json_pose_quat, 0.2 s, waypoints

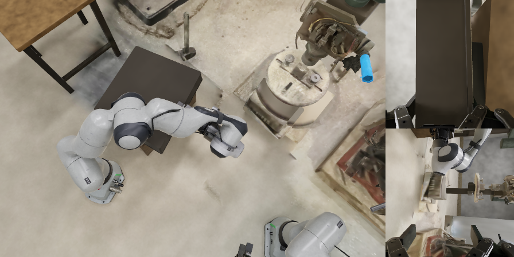R -83 -227 383, 98 -6 -19, 18 -1 98, 88. L 386 192 263, 35 94 -3, -1 -2 -100, 79. Camera -18 -6 1343, 28 9 -95, 30 -95 0
{"right": {"position": [-0.083, -0.227, 0.383], "rotation": [0.463, 0.560, 0.528, 0.439], "gripper": 0.088}, "left": {"position": [0.386, 0.192, 0.263], "rotation": [0.686, -0.705, 0.129, -0.124], "gripper": 0.079}}

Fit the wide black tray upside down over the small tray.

{"left": {"position": [0.379, 0.191, 0.260], "rotation": [0.683, -0.710, 0.120, -0.121], "gripper": 0.088}}
